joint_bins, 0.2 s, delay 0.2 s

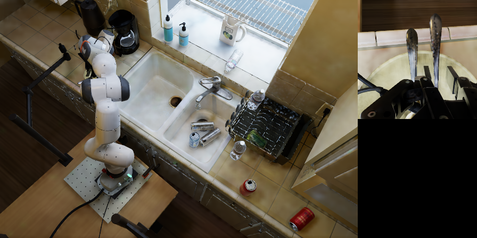R joints 23 25 30 -100 23 109 45, 286 536 65, -56 21 -80, 11 98 18, 28. Camera -112 -551 1417, 35 29 -89, 64 -77 0

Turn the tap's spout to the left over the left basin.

125 123 128 136 128 115 130 92
